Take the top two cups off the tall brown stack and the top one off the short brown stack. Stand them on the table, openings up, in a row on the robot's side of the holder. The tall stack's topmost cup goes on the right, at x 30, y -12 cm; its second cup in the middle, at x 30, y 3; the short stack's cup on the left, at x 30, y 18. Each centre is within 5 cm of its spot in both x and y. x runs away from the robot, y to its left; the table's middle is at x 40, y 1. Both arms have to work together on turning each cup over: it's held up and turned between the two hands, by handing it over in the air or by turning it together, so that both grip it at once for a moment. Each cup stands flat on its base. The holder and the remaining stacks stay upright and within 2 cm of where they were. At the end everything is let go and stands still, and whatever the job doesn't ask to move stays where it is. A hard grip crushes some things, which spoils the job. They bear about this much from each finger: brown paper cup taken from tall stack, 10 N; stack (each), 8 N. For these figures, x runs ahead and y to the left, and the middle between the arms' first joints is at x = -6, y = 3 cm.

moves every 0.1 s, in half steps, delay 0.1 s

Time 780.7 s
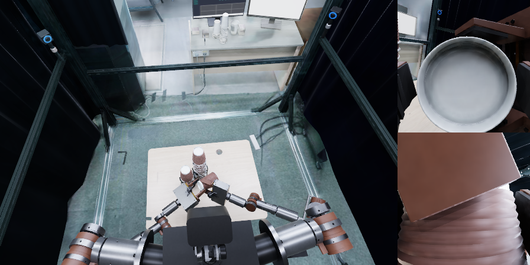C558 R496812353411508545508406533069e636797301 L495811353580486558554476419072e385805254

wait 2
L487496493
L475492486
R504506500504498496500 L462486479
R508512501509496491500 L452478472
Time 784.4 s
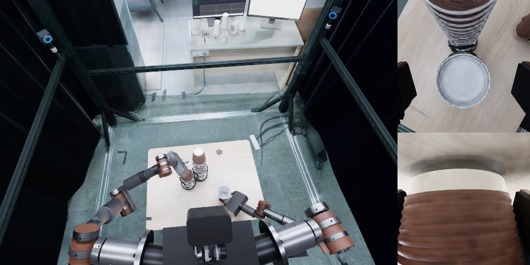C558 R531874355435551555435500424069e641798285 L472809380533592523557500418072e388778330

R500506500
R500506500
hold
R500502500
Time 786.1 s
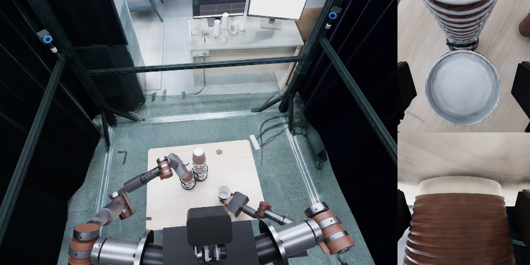C558 R534875353435551556435500424072e642797283 L472816380533591523557500418072e387781327

R541482465 L498520498e507516483
R539468465 L502512498
R537456467 L500506500
R526462476 L500502500500500500490
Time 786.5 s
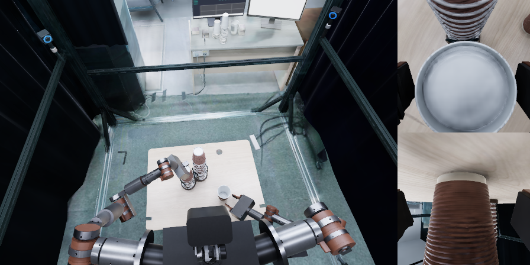C558 R542868345435551556435500424072e651793277 L472820380533592523557500418072e387784325

R517474485 L500500500500500500490
R509488493
R502498498
hold
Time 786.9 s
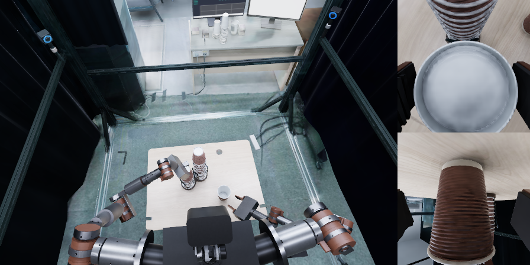C558 R545865343435551556436501424072e656790275 L472820380533592523557500418065e387784325

hold
R499490494494502505500 L500492500
R497482488489504511500 L500486500
R492464479480510522500 L500462500
R487450469469514532500 L500438500
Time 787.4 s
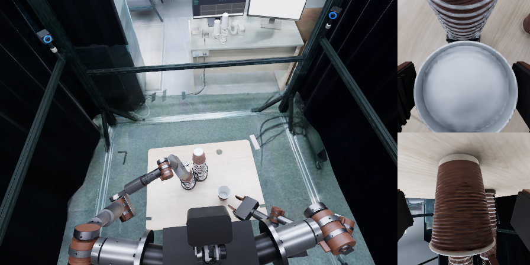C558 R544860341432550554433486427072e658789276 L471817380532592523557500418065e388782327

R481444466465512535500 L502414502
R476438470463514537500 L502400502
R472436474463514535500 L511404493500498496500
R468436475463512537500 L518412479501498494500e541482515
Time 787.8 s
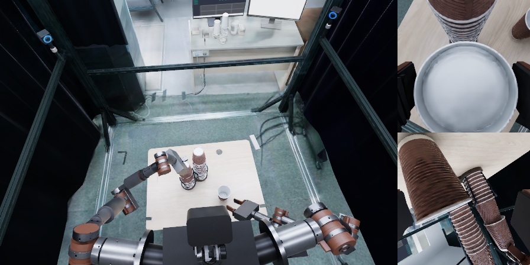C558 R539848335425545549434453442072e662786276 L472800379533592523557500418065e392777332

R463436483463512537500 L538444457501496488500e545514488
R459436487463512537500 L557472437502490480500
R455434488463512537500 L569506442506488470500
R453434492463512537500 L582528455513488463500
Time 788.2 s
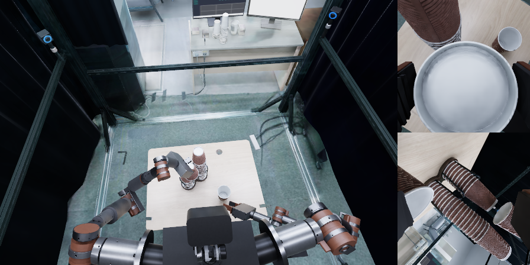C558 R530833331417535544450418471072e662786277 L484789369546584529562493422065e399783324

R448434496463512537500 L571550468517488459500
R446434497463510537500 L564556481522490456500
R444432499461508539500 L540562483522492458500e468578335
R444432499461508539500 L524562480523492460500e464562326
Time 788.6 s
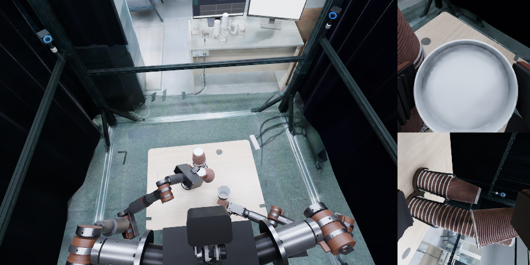C558 R518818330412522542476403502072e656790277 L499798365568557546564485424065e394799298

R447436506463510537500 L504558476523492460500
R449444510463508535500 L492554471523496460500
R458466519469506530500 L485544469523496460500
R469484530478506522500 L479536466523496460500
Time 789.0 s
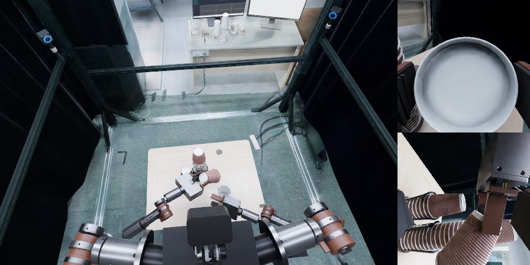C558 R508806332411510544503404529072e648795278 L499806360580520557560479423065e386806268

R479498530489504511500 L483526468521500462500
R486506527496502504500 L484524471519500463500
R493504517 L490516481514500473500
R495500508 L495514490507500485500
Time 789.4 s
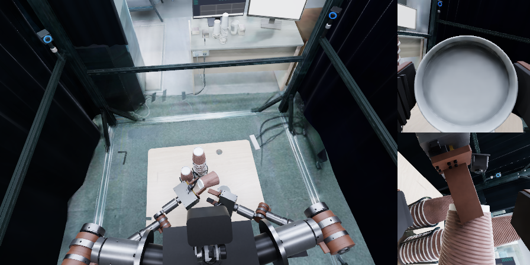C558 R504806338411508545509407535072e644797282 L496811353581490558554475420065e383805256

L498502496505500492500
hold
hold
hold
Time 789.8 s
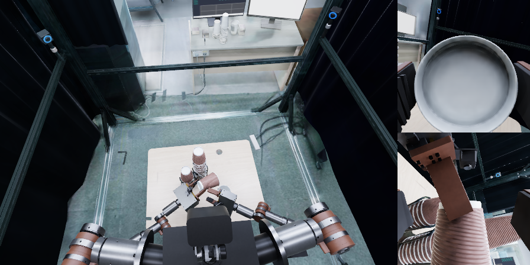C558 R504806338411508545509407535072e644797283 L496811353581486557553475419065e384805255

R495504508
R491506517
R481510531
R475516540502498498500
R476514542
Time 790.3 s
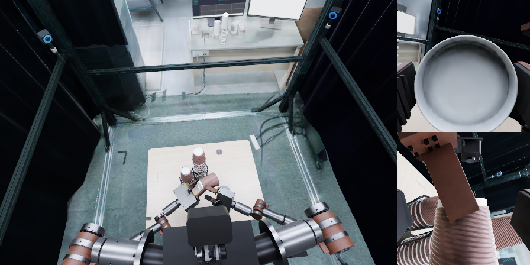C558 R501809343411508545509407535072e641797288 L496811353581486557553475419065e384805255

R478512542
R483510537
R487508531
R490506521
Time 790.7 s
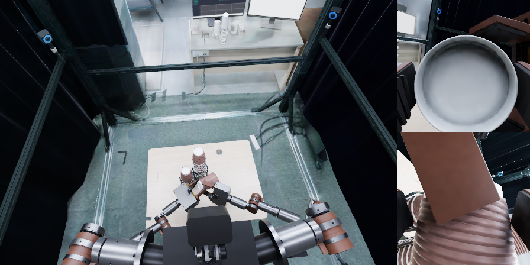C558 R497812352411508544508406534072e637798298 L496811353581486557553475419065e384805255

R493502513
R498500506500500500495
R500500502500500500495
hold
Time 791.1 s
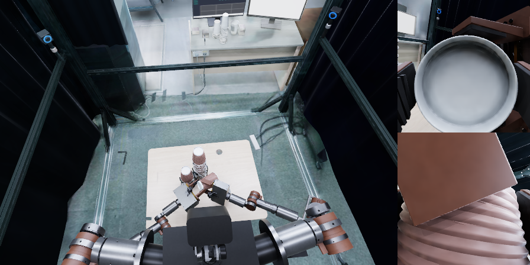C558 R496812353411508544508406534069e636797301 L496811353581486557553475419065e384805255

hold
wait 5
L500500500500500500508
L500500500500500500508
hold
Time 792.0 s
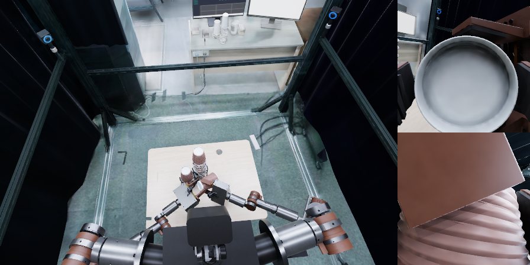C558 R496812353411508544508406534069e636797301 L496811353581486557553475419071e384805255

hold
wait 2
L487496493
L473494486
R494506498506498497500 L460486477
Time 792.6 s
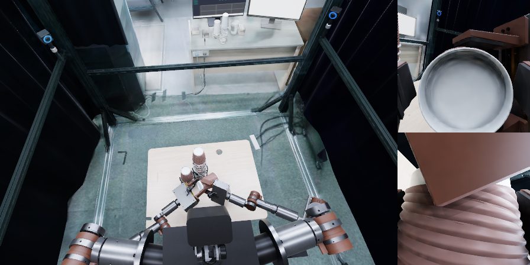C558 R496812353411508544508406534069e636797301 L493810352581485557553475419072e381805254

R489514493513496491500 L450478470
R477528488524490482500 L459474481
R465540483534486475500 L473470492498500502500
R459544483543484471500 L480466522495502512500
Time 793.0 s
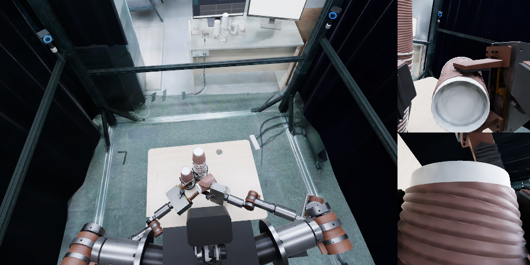C558 R492817351409512541497402521069e634797303 L485805348581486558553475419072e373803251

R457548480545482470500 L486464549492504519500
R457548482545482470500 L488458575490506527500
R455548482545482470500 L488456593487506533500
R455548482545480470500 L490448597489504535495
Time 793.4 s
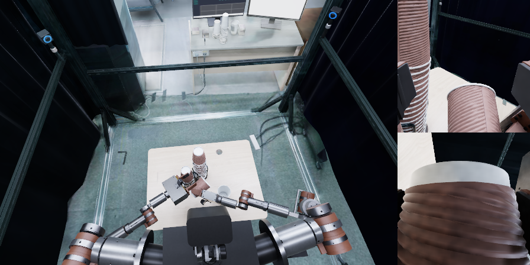C558 R482830346408522533470407480069e624798310 L482797363583510555556478420072e363798273

R455548484545480470500 L492444596487504537495
R455548490545482470500 L497438588487504539500e474406711
R456550492545482470500 L501438580486504543500e497384704
R456550496545480470500 L511436563484504545500
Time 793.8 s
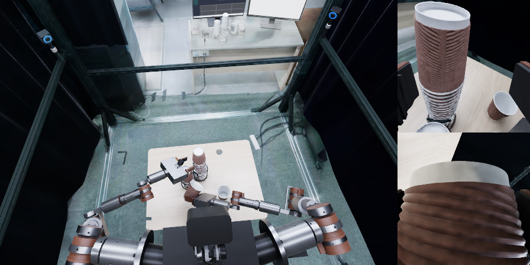C558 R473842344411534530455430445069e613797315 L480788382575543550560486421068e360782313

R456550500545480470500 L520432550482506545500
R459548511545482470500 L533432533482508543500e598390629
R461548515545482470500 L540430523484508543500e628406599
R462550519543484471500 L551444514481508541500
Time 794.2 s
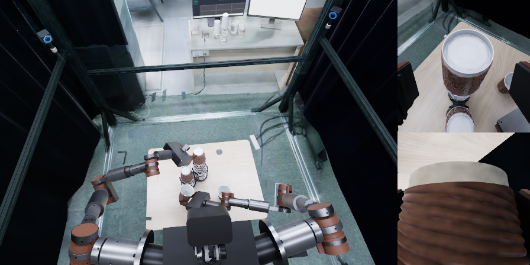C558 R465853345415544530452461422069e601796318 L483778390558571539561494421068e373759341

R464552521538486473500 L549454516481508541500
R473556512530488480500 L534480521485506533500e618442528
R479560506523492486500 L524500528490504525500e604484503
R486556501513496489500 L517522513491502513500
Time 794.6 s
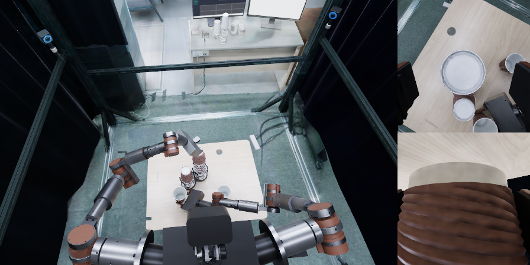C558 R459867349421550536457496410069e586794316 L491773395535590525557500418068e398743353

R490544495506498495500e458498470 L507524507
R496530498 L500520504e517528487
R498520498 L500512500e521530486
R500512500 L504506496
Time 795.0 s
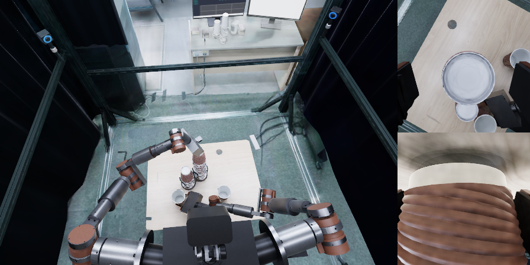C558 R457873349422551537458500409069e579794310 L492776396533591524557501418068e404745352

R500506500
hold
hold
hold
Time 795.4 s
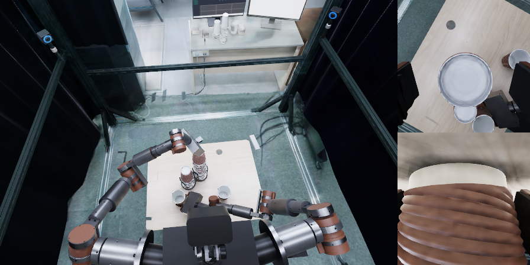C558 R457875349422551537457500410069e578794309 L492777396534591524557500418068e405747351

hold
R500500500500500500504 L500508500
R500502500 L500514500
R504502498 L500526498
R506502497 L500534498
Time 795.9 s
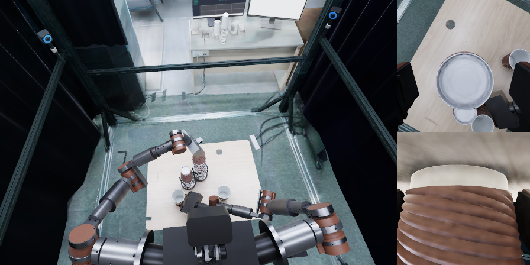C558 R458875349422551537457500410072e579795308 L493780395534591524557500418068e405749350

R519502490 L500536498e509532485
R533502485 L500534498e511532483
R544494482 L502526496
R550484478 L500516500
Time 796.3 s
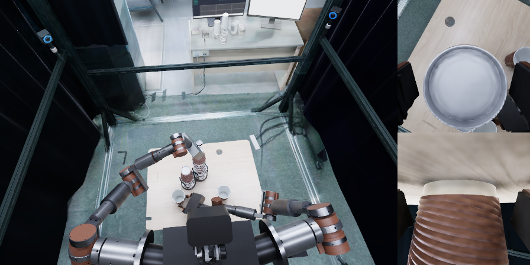C558 R464874346422551537457500410072e587797309 L492786395534591524557500418068e405754348

R546468478 L498508500
R544454480 L498504500
R531462487 L500502500500500502490
R521474494 L502500500500500502490
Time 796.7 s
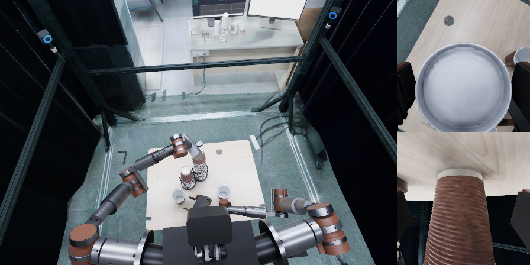C558 R472867341422551537457499410072e599798312 L492788395534591523557500418065e405755347

R508486497
Le504508496
Le504508496
hold
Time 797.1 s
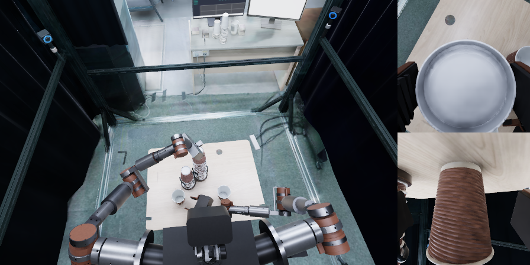C558 R474865341422551537457499410072e603798314 L492788395533591524557501418061e406755347

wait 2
R504492498494502503500 L498494500
R510482497487504509500 L498486500
R518466496476508520500 L500462500
R527454492468514527500 L502440500
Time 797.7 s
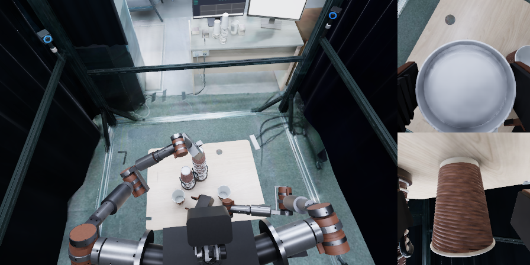C558 R475862340420549535456490411072e606797314 L492785395532592523557501418061e407753347

R535450491461516529500 L502414500
R537446487457516531500 L502398500
R537444491459516531500 L512402495505500492500
R537442489459516531500 L521410488507498489500
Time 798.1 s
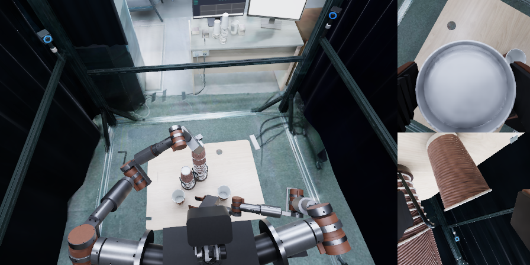C558 R481849338413539531453454425072e619798311 L493767395534591524557501418061e409745351

R539442487457516529500 L537442471514496477500
R537440487457516529500 L556466457521496464500
R537440489457518531500 L551512446522496458500
R539440489455518530500 L543540447522494454500
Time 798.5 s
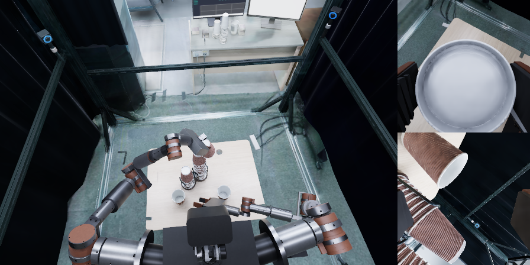C558 R490833335409526532461419456072e633798303 L504756386555574538560497420061e407756344

R539440485455516528500 L523570446520494454500
R539438487457516529500 L506588450518494453500
R537438487455516528500 L492604451516494457500e444666311
R537438487455516528500 L480614450515494459500e444644281
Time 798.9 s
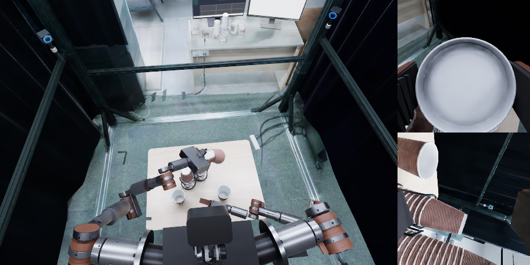C558 R498819333408517536479403491072e641797292 L507771376575542551560489421061e396786317

R537440489457516529500 L468616453513494461500
R537442489455514528500 L458620452513494465500
R524460502460514525500 L460612447515494467500
R511476515468512521500 L463610441513494469500
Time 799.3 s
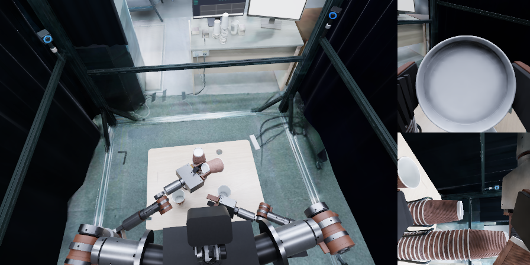C558 R505807332409510541499402521072e646796283 L502789367581513557558481421061e386804281

R500492526479508514500 L469594443512496471500
R491506531489504507500 L475588444510500473500
R490506523 L483560460506500480500
R493504513 L490540477501498492500
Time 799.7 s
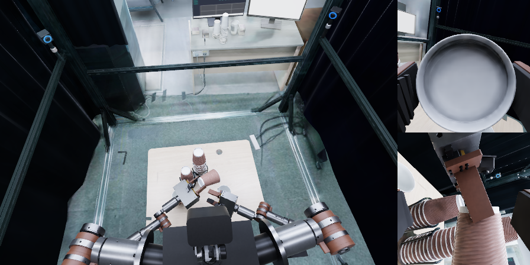C558 R504806337411508545509407534072e645796282 L496809354581488557554476419061e384805256

R497500508 L495516490
L498508498
hold
hold
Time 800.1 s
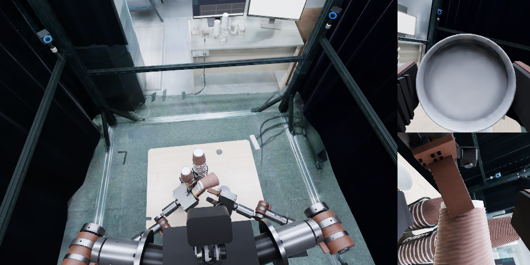C558 R504806338411508545509407535072e644797284 L495811353580486558554475419061e385805254

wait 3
R495504508
R491506515
R481508531502500498500
R474510542
R474510544
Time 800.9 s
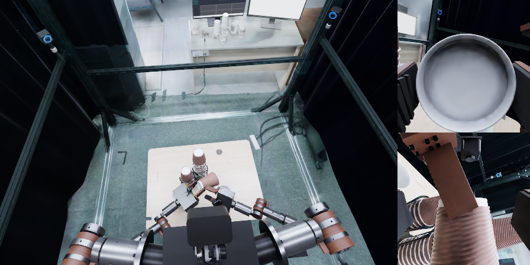C558 R501808344411508545509406534072e641798289 L495811353580486558554475419061e385805254

R476510542
R483508535
R487506531
R490506521
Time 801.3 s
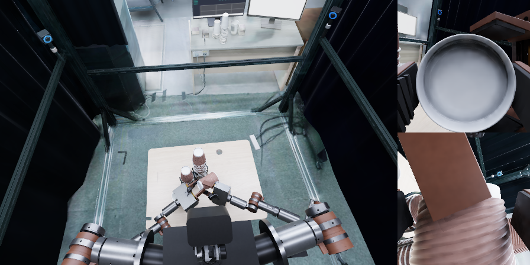C558 R497811352411508545509406534072e637798297 L495811353580486558554475419061e385805254

R495504514
R498502506500498498491
R500500502500498498491
hold
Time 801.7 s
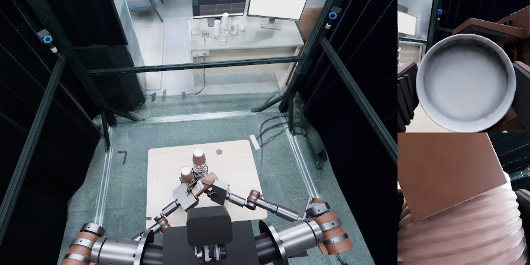C558 R496811354411508544508406534066e636798300 L495811353580486558554475419061e385805254

hold
hold
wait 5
L500500500500500500512
L500500500500500500512
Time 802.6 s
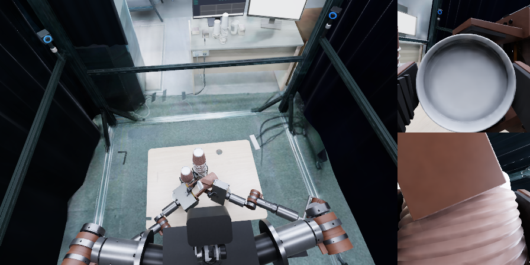C558 R496811354410508544508406534065e636798300 L495811353580486558554475419065e385805254

hold
hold
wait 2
L490496495
L479492488
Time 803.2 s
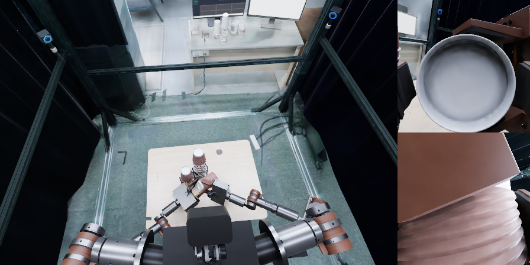C558 R496811354410509544508406534065e636798300 L495810352580486558554475419072e383805252

R498506500504500496500 L456490476
R496512500507500493500 L435486466
R492528497516498479500 L425490464
R488542497525496466500 L421494465
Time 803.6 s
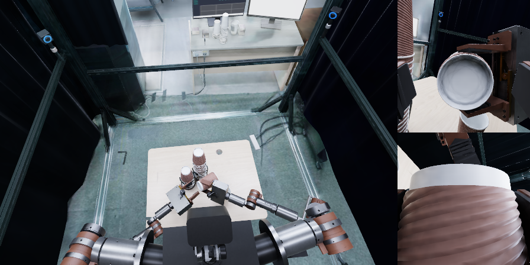C558 R495814353411512544502404529065e635798300 L484807347580486558554475419072e375802248

R486550497529496460500 L418498467
R486554497532496458500 L418500469
R486554495532496458500 L416500471
R486554495532496456500 L416500471
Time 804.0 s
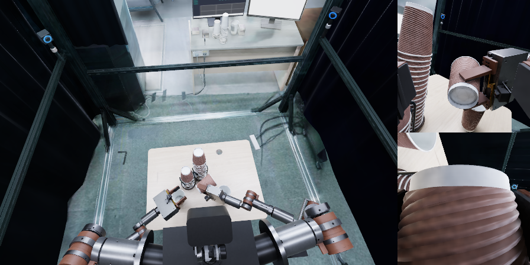C558 R492827353417531546466406503065e627801295 L464806340580485558554475419072e358795240

R486554495532498456500 L422500473
R488554497532498456500 L426500474
R492554495530496454500 L448500480
R492550495530496456500 L467502487
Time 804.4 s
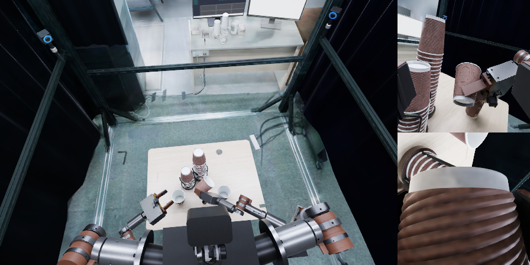C558 R491840353430546555436426480065e615803287 L449806334580486558554476419072e347787235

R496550496530498456500 L482500495
R498552496532498455500 L496502498
R504550496532498456500
R510550495530498456500e451496468
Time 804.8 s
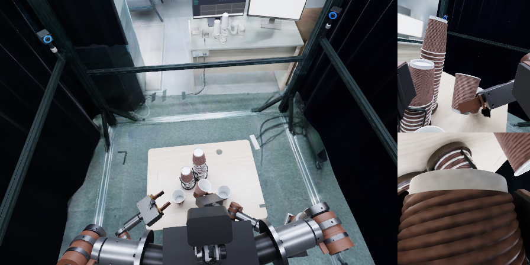C558 R491852352447552567416460464065e603804278 L447806334580486558554475419072e344785234

R512554497527498460500e455494480
R510556501525498464500
R506558499518498471500
R500560498512498481500 Le509504493
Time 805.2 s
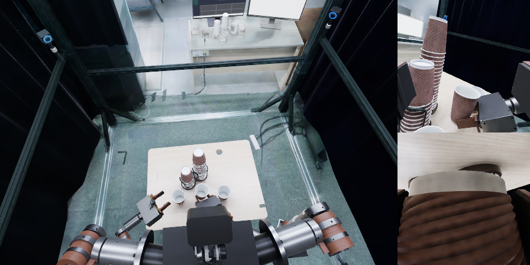C558 R494865352461552576409492459065e593803274 L447806334580486558554475419072e345785234

R500550500509498489500 Le511504493
R498540500505498492500e480498528
R498528500e488498529
R496514504
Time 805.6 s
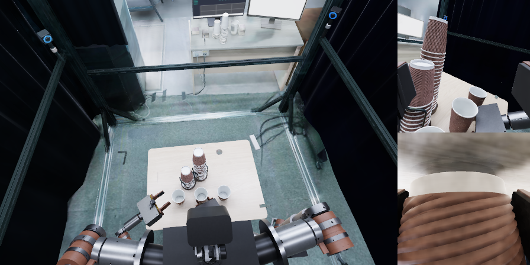C558 R494874352464552577409500458065e588802276 L447806334580486558554475420072e345786233

R500508502
R500504500
hold
hold
